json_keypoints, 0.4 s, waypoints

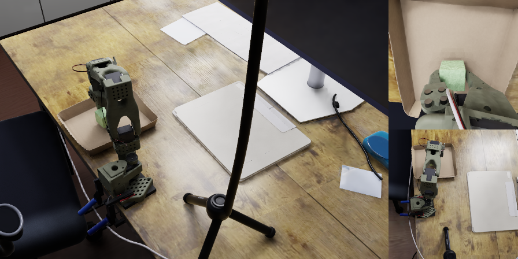R 48 195 32, 1 2 -100, 4 -100 -2, 33. Camera -318 -604 797, 45 56 -69, 78 -63 0
{"arm": {"points": [47.2, 192.3, 151.8, 46.8, 221.1, 32.3, 48.9, 168.3, 31.3]}}

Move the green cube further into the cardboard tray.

{"arm": {"points": [46.4, 191.3, 144.7, 45.2, 230.6, 25.1, 48.3, 154.6, 24.3]}}
